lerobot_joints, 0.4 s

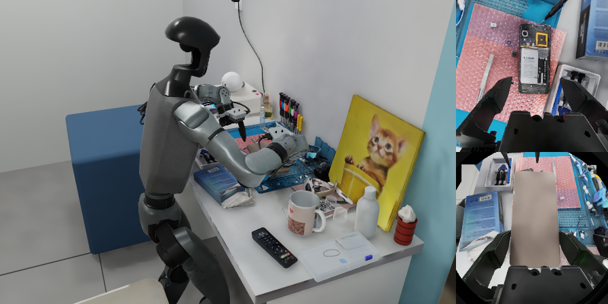R joints -48 -55 30 -6 23 26 71, 259 -76 89, -5 71 -70, 100 1 -5, 76. L joints -20 66 -8 -30 -11 51 -69, 221 155 58, 12 -49 -86, -96 -27 2, 81. Camera -248 -1051 739, 30 82 -49, 94 -35 0
{"right_j1.pos": -48.2, "right_j2.pos": -54.6, "right_j3.pos": 30.4, "right_j4.pos": -6.3, "right_j5.pos": 22.6, "right_j6.pos": 26.4, "right_j7.pos": 71.4, "right_grip.pos": 93, "left_j1.pos": -20.3, "left_j2.pos": 65.9, "left_j3.pos": -8.3, "left_j4.pos": -30.2, "left_j5.pos": -11.1, "left_j6.pos": 51.2, "left_j7.pos": -68.6, "left_grip.pos": 99}

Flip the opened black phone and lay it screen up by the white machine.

{"right_j1.pos": -47.2, "right_j2.pos": -56.3, "right_j3.pos": 28.6, "right_j4.pos": -6.7, "right_j5.pos": 21.3, "right_j6.pos": 23.3, "right_j7.pos": 69.8, "right_grip.pos": 70, "left_j1.pos": -20.3, "left_j2.pos": 65.9, "left_j3.pos": -8.1, "left_j4.pos": -30.2, "left_j5.pos": -11.1, "left_j6.pos": 51.3, "left_j7.pos": -68.6, "left_grip.pos": 100}
